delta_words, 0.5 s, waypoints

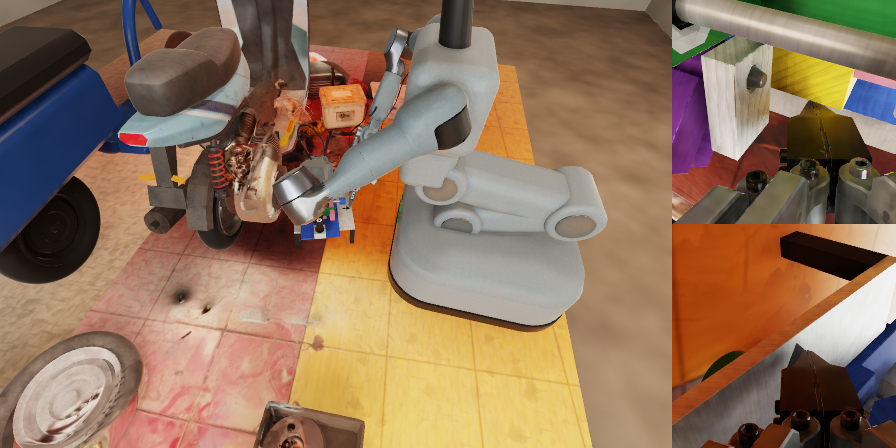R 58 1014 964, -28 66 -70, 7 -71 -70, 0. L -131 984 936, -25 90 35, 19 40 -90, 0. Camera 1126, 0 76 65, 100 0 0

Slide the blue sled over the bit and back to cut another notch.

R right 0 tipaway 0 L right 32 down 4 away 1 tipnear 1 cw 1 tipright 1
